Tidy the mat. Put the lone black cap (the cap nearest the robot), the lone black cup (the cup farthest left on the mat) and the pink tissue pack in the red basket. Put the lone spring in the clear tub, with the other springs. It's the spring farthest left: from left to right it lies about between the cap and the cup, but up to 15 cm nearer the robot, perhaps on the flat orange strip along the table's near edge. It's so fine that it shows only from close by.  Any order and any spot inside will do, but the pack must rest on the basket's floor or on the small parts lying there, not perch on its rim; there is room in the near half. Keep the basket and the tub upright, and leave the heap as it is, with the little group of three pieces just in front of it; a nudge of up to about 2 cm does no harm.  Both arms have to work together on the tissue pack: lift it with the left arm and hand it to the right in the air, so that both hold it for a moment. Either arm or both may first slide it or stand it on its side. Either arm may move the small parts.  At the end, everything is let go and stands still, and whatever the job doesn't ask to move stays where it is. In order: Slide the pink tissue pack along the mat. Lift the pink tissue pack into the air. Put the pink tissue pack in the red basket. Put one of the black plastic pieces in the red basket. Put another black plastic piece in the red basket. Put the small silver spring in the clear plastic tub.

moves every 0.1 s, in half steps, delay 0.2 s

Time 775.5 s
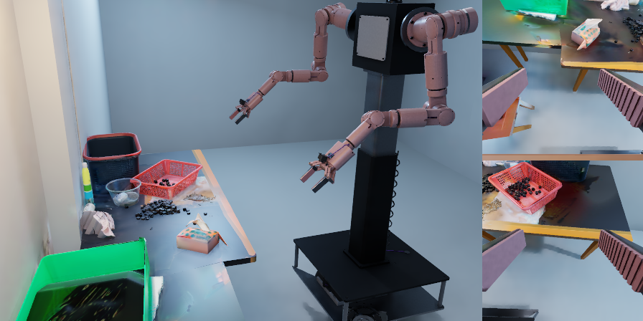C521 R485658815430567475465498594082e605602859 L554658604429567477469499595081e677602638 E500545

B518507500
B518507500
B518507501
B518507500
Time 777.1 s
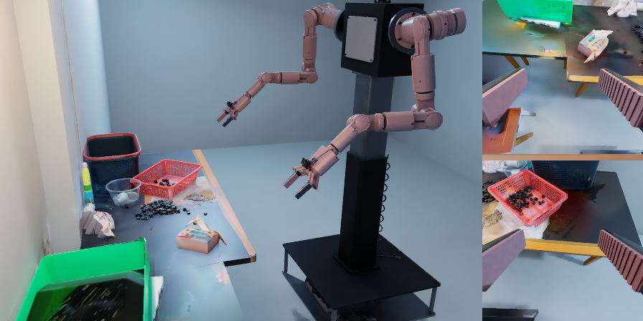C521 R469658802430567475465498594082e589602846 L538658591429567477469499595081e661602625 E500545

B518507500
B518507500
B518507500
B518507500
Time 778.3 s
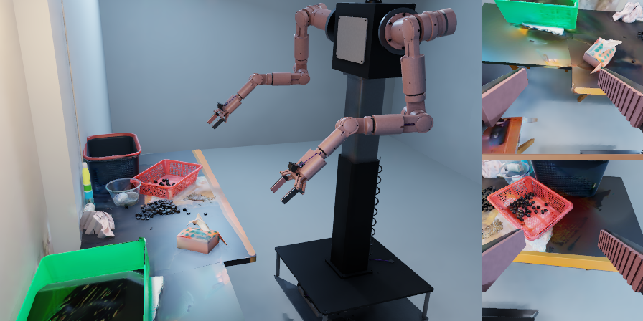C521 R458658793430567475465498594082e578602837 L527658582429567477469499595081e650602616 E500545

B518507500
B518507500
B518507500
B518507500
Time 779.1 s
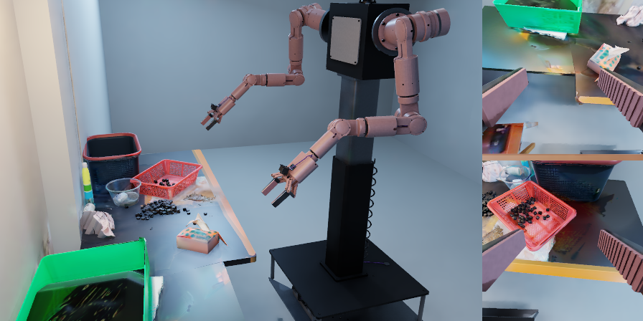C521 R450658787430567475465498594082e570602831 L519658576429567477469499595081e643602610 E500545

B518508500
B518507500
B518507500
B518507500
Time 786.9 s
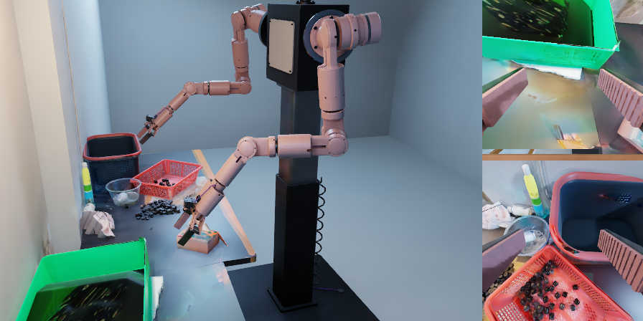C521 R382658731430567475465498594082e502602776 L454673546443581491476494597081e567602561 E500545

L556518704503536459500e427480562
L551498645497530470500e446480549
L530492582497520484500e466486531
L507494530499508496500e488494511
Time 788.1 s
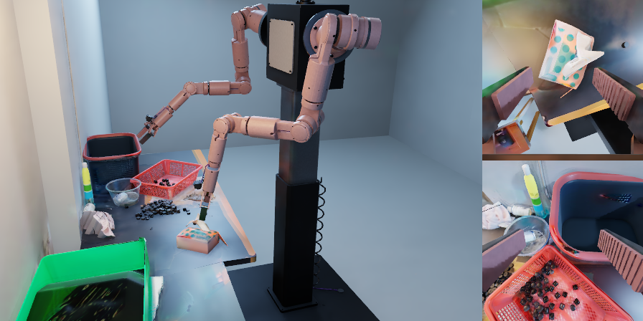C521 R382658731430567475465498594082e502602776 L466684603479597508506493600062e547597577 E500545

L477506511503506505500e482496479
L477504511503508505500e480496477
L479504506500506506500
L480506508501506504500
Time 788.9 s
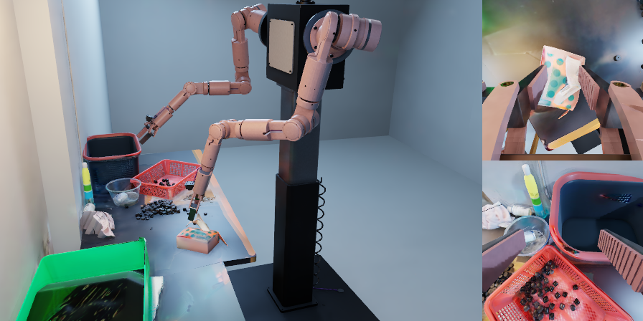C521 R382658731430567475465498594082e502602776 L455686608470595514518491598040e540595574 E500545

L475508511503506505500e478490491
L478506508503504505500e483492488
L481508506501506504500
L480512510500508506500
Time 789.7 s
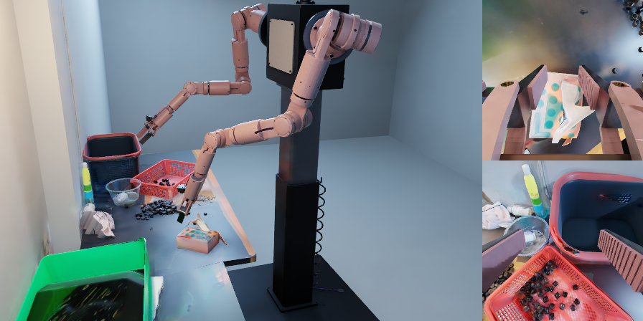C521 R382658731430567475465498594082e502602776 L447691611465592519528491596040e534592572 E500545

L482510509502506507500
L485514508503506505500
L487520506501506504500
L486522504501506504500
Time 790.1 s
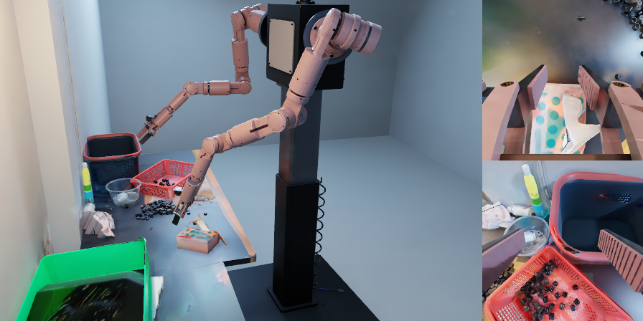C521 R382658731430567475465498594082e502602776 L443694613462590522533491594040e529588574 E500545

L487522506503508505500
L486522504502508507500e471488511
L484518505502506507500
L492524504501506504500
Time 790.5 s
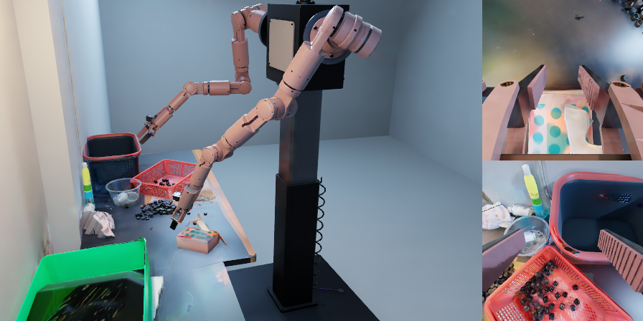C521 R382657731430566475465498593082e502604776 L439698616459587526540491591040e522583578 E500545

L498524499
L503528499
L504530499
L504530499
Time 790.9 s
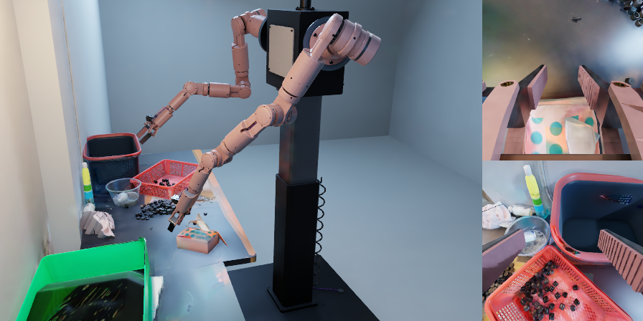C521 R383657731430566475465498593082e502608776 L438703616458586528542492590040e521587577 E500545

L505528497
L515520494
L522514492
L521512494
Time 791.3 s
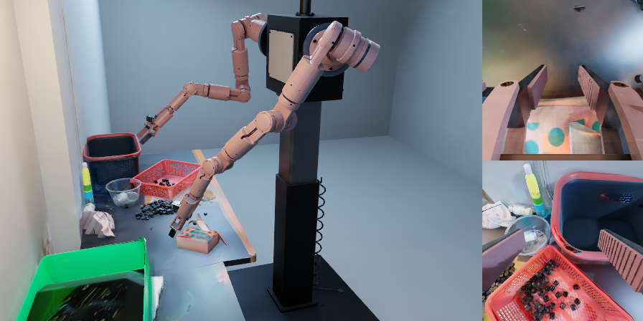C521 R383658731430567475465498594082e502612776 L439708616458586528542492590040e522593577 E500545

L525508489503502499500
L527504488505504497500
L528504486505506497500
L527502488503508499500e515514454
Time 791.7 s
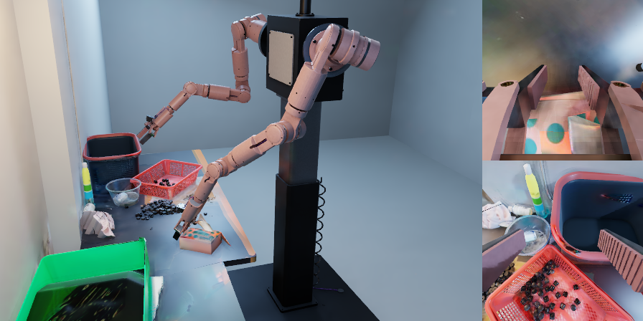C521 R383658731430567475465498594082e502613776 L444709614458586530544490589040e530600570 E500545

L516504491e506506468
L516504491503504499500
L523502489505506497500
L526502485505506497500
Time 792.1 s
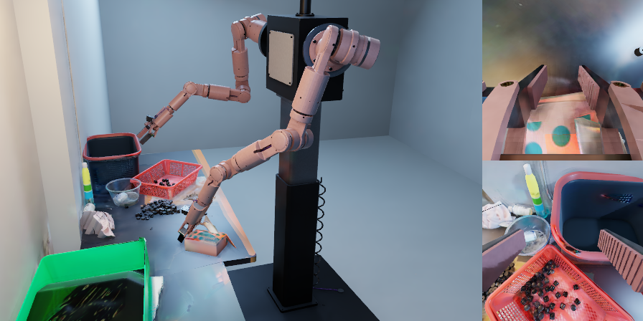C521 R383658731430567475465498594082e502613776 L448710612460586533547488587040e533602563 E500545

L526502485503506497500
L516502491
L516502491503506499500
L523502489505508497500
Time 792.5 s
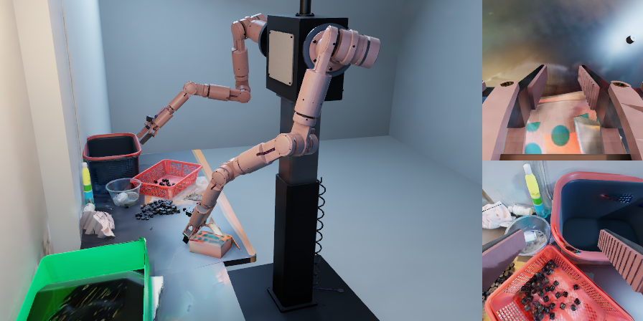C521 R383658731430567475465498594082e501613776 L453710610463585537550485585040e535603556 E500545

L524502485505506497500
L525500487504506499500
L516502491
L516504489501504496500
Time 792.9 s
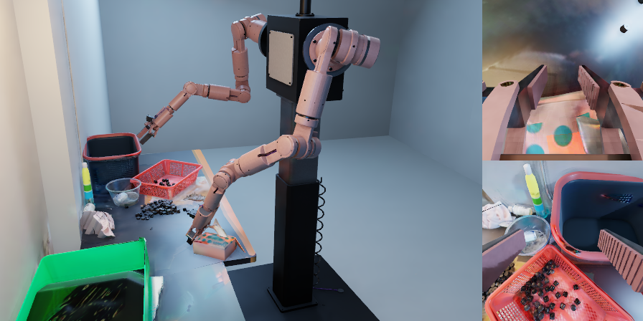C521 R383658731430567475465498594082e501613776 L458709608467584542555481582040e536602551 E500545

L523502487503508497500
L522500484505508497500
L524502485505506497500
L514500490
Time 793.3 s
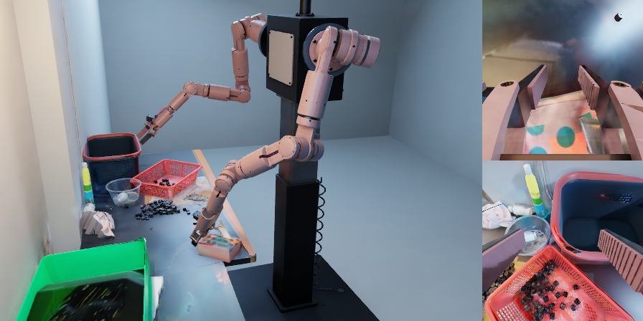C521 R383658731430567475465498594082e501613776 L462710605470584546558478578040e537602546 E500545

L516500491503504499500
L521502488503508497500
L522502484504508495500
L522500484505506497500
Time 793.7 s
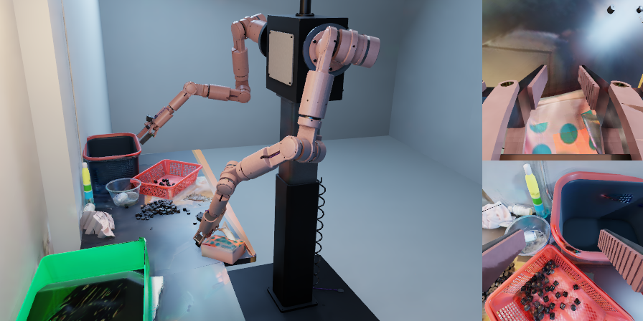C521 R383658731430567475465498594082e501613776 L467709603473583549561475575040e537601542 E500545

L512500489
L516502489501504498500
L522502486
L521502482500504500500
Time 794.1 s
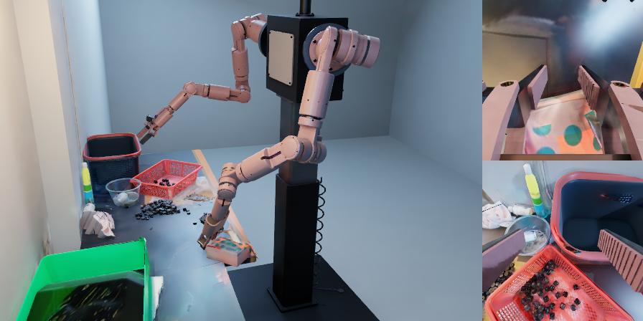C521 R383658731430567475465498594082e501613776 L471710601477582552564472571040e538600539 E500545

L525502481503506499500
L515502488
L495472503
L484442511
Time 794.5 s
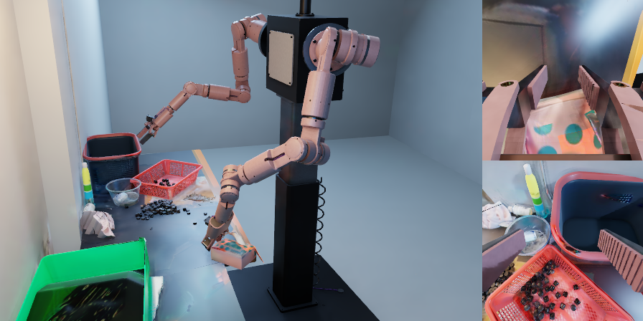C521 R383658731430567475465498594082e502613776 L475709598480582554567471568040e540599535 E500545

L498428499e525490456
L515424488e539490448
L514460490
L504492495
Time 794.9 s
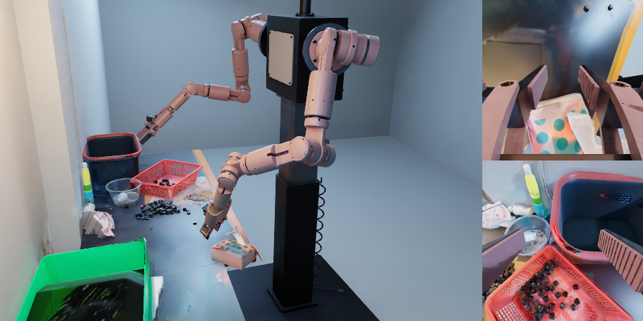C521 R383658731430567475465498594082e502613776 L474696599480581555566470569040e543598529 E500545

hold
hold
hold
R506498489493500496500 L509496492505494497540
R513496479485500493500 L515490486512490496540
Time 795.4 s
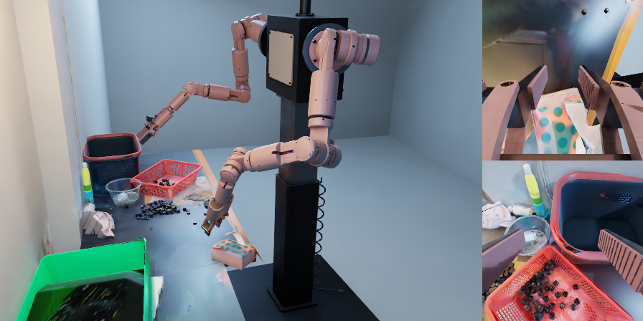C521 R383658731430567475465498594082e501613776 L475693596480582554566471569040e546596525 E500545

R513496479484500492500 L518490483515490494529
R512498483485500493500 L514490484512490496511
R513496481485500493500 L516492484512490496500
R515496480484500492500 L518492483515490494500
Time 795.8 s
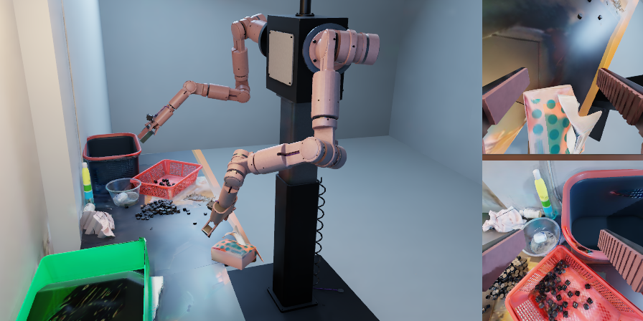C521 R385656726433566467465510593082e501612776 L479691594479577560560462570080e550596521 E500545

R513496479484500492500 L519494481515488494500
R512498483488500492500 L515494482512490496500
R513496481487500494500 L517496480512490496500
R514494477484500492500 L518496483515490494500
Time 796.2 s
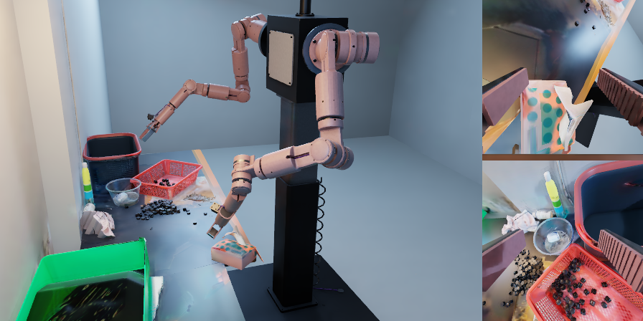C521 R388655722437566460466522591082e501612777 L482689592477571566554453570080e555595519 E500545

R514496477482500492500 L518496478515488494500
R512496483485500493500 L515496482514490496500
R514498484488500492500 L518500483512490496500
R513496479485500493500 L516498482515488494500
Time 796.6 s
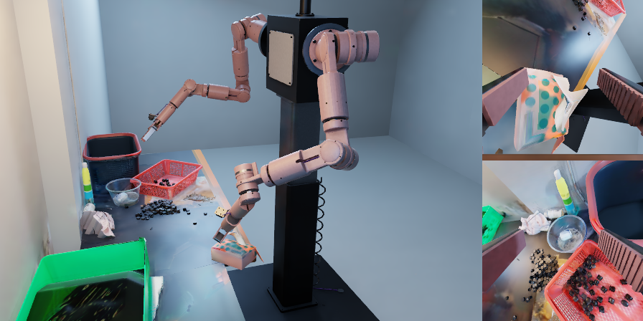C521 R391653717441564452467535588082e501612777 L486688587474565571547445568080e560596518 E500545

R514496477484500492500 L519500481515490494500
R513498481485500493500 L515500482512490496500
R512498483485500493500 L516500482512490496500
R515496480484500491500 L519502481515488494500
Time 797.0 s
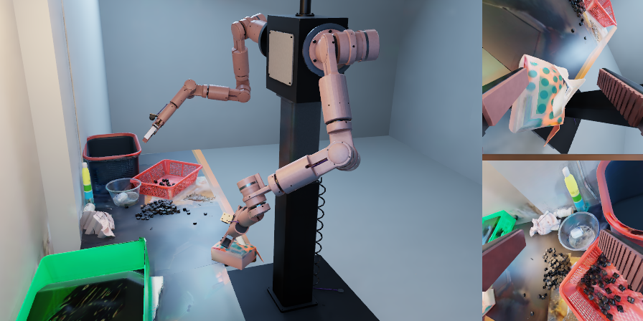C521 R393652713444562445470546583082e501612777 L489687583471559575540436565080e564597519 E500545

R516496478484500491500 L517502480515488494500
R513496481485500493500 L514502484514490496500
R513496481485500493500 L514504484514490496500
R513496479485500493500 L517506480515490494500
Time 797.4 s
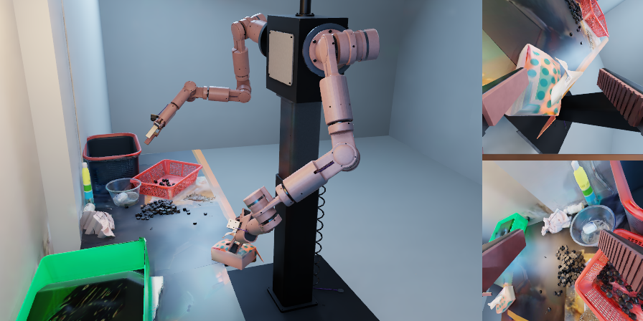C521 R397651708448558437473559576082e502613777 L495687579466551579532427560080e567599521 E500545

R513496479484500492500 L515506482515488494500
R513498481485500493500 L511504485512490496500
R513498481487500494500 L513506485512490496500
R516496478484500492500 L515510482515488494500
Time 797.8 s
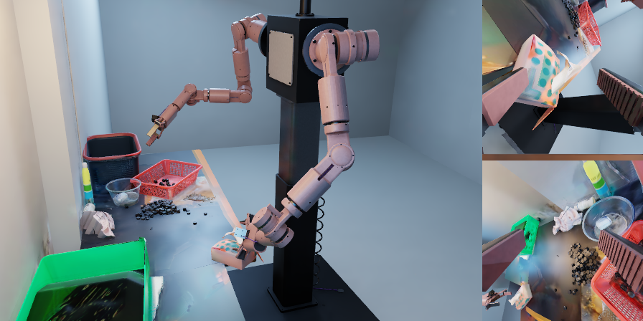C521 R399650704451553431477568569082e503613776 L498688575463544581525420555080e564600524 E500545

R516496478482500490500 L512510483516488495500
R513496481486500491500 L502504488514490496500
R510500482487500494500 L511518485512490496500
R513498479485500493500 L514520484514490496500
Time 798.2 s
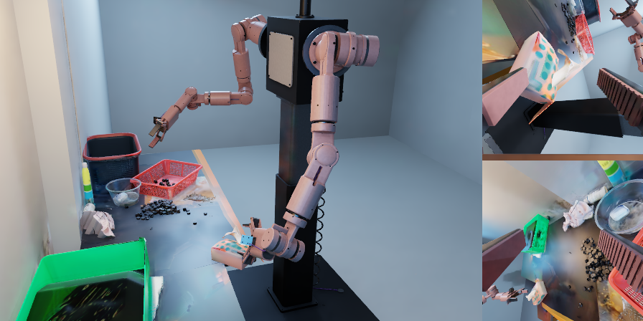C521 R403649700455548425482577561082e504615774 L501689573457537583518414547080e556602526 E500545

R514498477484500492500 L514522484515490494500
R513500481485500493500 L511522485512490496500e523546495
R513500481485500493500 L510524489512490496500e523548499
R513500479485500493500 L511528491515490494500
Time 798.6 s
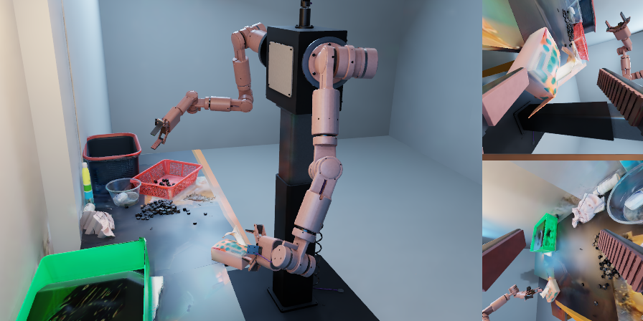C521 R406648695458541419487585550082e504626773 L504693569452529583511408538080e559612525 E500545

R513500479485500493500 L507528492515490494500
R512500483485500495500 L506526494514492496500
R510498482487500496500 L504524495511492497500
R509502484489500494500 L501526498509492497500
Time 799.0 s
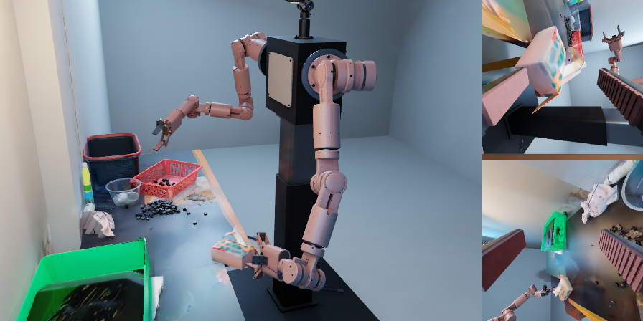C521 R409646691459533415492591540082e504635772 L505697568447522582505404529080e562621525 E500545

R509500486489500494500 L500522500509492497500
R508500488491500495500 L500520500509494497500
R508500490491500497500 L500518500508494496500
R506500489491500497500 L500516500507494498500
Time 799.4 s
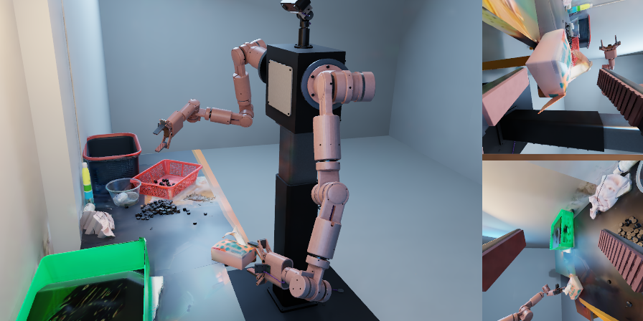C521 R411646688461529413496594533082e504641770 L505701567443518580502403523080e563628525 E500545

R505500491495500496500 L502510501507496498500
R504502493496500499500 L500512500
R504498493494500498500 L498510499504496499500
R506500494495500496500 L499510502507496498500
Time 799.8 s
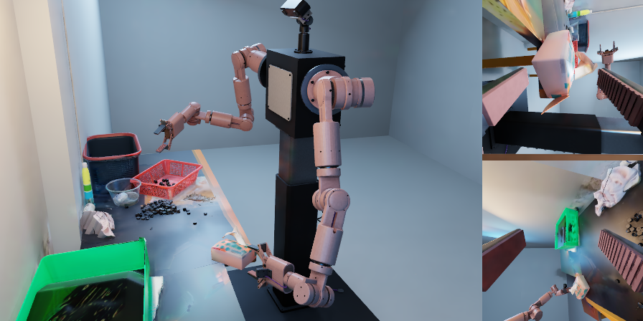C521 R412645686461525411498596528082e505645769 L506703567440516579499402519080e565632526 E500545

R504502493494500498500 L499512502
R504500493 L497508501504498499500
R504502495497500497500 L499508502506496500500
R501502496 L499510502
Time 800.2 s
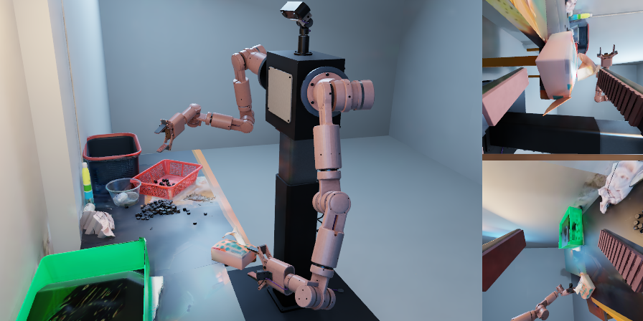C521 R413644684462522410499597524082e505647768 L505705567439514578497401515080e565635526 E500545

R501498496496500499500 L500508500503498499500
R504500495 L500508500
R504502495496500499500 L497508501504498499500
R504500495 L497506501
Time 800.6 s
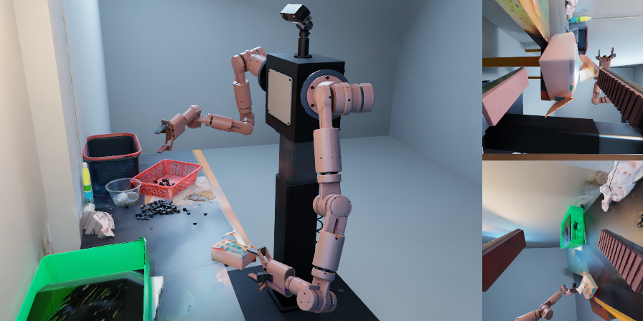C521 R414644683462520410501598522082e505650767 L505706567437512577496401513080e566637527 E500545

R504502495496500499500 L500508500503498499500
R503500497 L500506500
R503500497497500497500 L499506502504498499500
R502500494e497516497 L497506501
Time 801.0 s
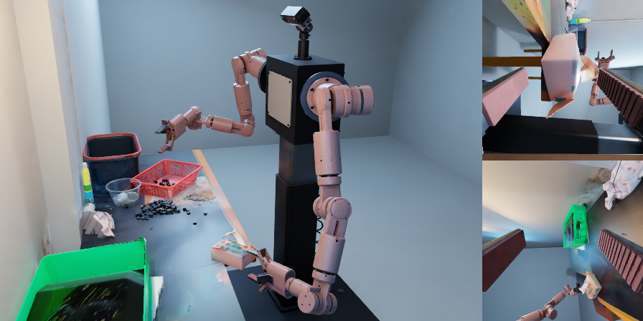C521 R414644682462518409502598519082e506651766 L505707568436511576495401511080e566639527 E500545

R501502496496500499500 L497510501503498499500
L500504500
hold
hold
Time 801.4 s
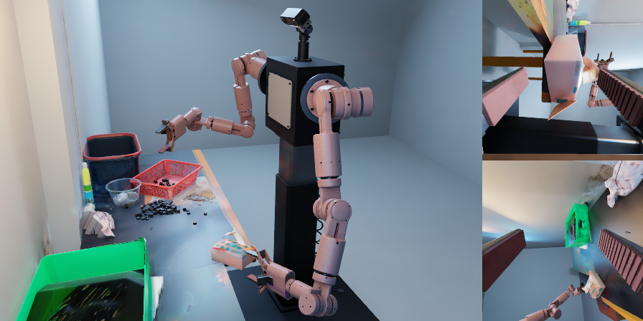C521 R415643682462516409504599516082e506653765 L505708568435510575494401509080e567641528 E500545

hold
L491500508
L482500515
L477500518
L483500513
